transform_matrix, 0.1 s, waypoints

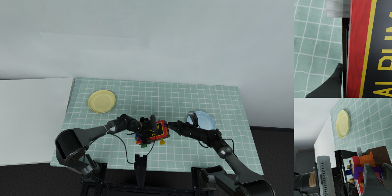R 213 -95 202, 42 78 -46, -11 -45 -88, 16. L 187 7 127, 11 -48 -87, -99 -16 -3, 87. Camera -141 30 1025, 53 1 -85, 6 -100 3
right matrix: 0.900 -0.110 0.422 0.213 -0.423 -0.455 0.784 -0.095 0.105 -0.884 -0.456 0.202; gripper: 0.016
left matrix: 0.123 -0.986 0.109 0.187 -0.861 -0.161 -0.482 0.007 0.493 -0.035 -0.869 0.127; gripper: 0.087

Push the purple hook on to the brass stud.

right matrix: 0.898 -0.117 0.424 0.214 -0.427 -0.464 0.776 -0.095 0.106 -0.878 -0.466 0.201; gripper: 0.001
left matrix: 0.129 -0.992 -0.008 0.188 -0.861 -0.108 -0.496 0.007 0.491 0.071 -0.868 0.126; gripper: 0.074
